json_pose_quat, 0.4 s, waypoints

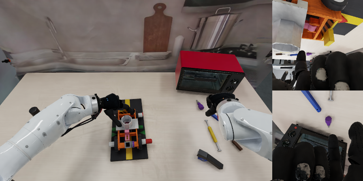R 475 -332 155, 18 29 -94, -84 54 0, 27, tips -6 -136 193, 0 -175 189, -4 -127 90, 6 -125 86, 10 -127 69. L 465 55 115, -33 -37 -87, 76 -65 -1, 59, tips -47 121 192, -38 192 188, -11 134 94, -1 132 79, 10 126 67. Camera 93 -15 699, 68 1 -73, 0 -100 -2
{"right": {"position": [0.475, -0.332, 0.155], "rotation": [0.152, -0.470, 0.866, 0.084], "gripper": 0.027, "thumb": [-0.006, -0.136, 0.193], "index": [0.000, -0.175, 0.189], "middle": [-0.004, -0.127, 0.090], "ring": [0.006, -0.125, 0.086], "little": [0.010, -0.127, 0.069]}, "left": {"position": [0.465, 0.055, 0.115], "rotation": [0.103, 0.876, 0.406, -0.238], "gripper": 0.059, "thumb": [-0.047, 0.121, 0.192], "index": [-0.038, 0.192, 0.188], "middle": [-0.011, 0.134, 0.094], "ring": [-0.001, 0.132, 0.079], "little": [0.010, 0.126, 0.067]}}

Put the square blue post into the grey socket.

{"right": {"position": [0.502, -0.393, 0.135], "rotation": [0.091, -0.408, 0.907, 0.050], "gripper": 0.025, "thumb": [-0.006, -0.135, 0.193]}, "left": {"gripper": 0.061, "thumb": [-0.046, 0.121, 0.192], "index": [-0.037, 0.191, 0.188]}}
